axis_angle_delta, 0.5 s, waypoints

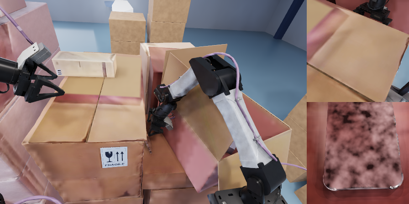R 417 -89 -100, 4 45 -89, -100 9 0, 88. L 313 229 240, 35 -74 -58, -90 -43 0, 90. Camera -117 33 520, 75 -18 -64, -16 -98 8

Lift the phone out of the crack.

right position: -0.3 1.2 -8.4; rotation: -0.09 0.21 0.97 0.8; gripper: 8.9
left position: 0.0 0.0 0.0
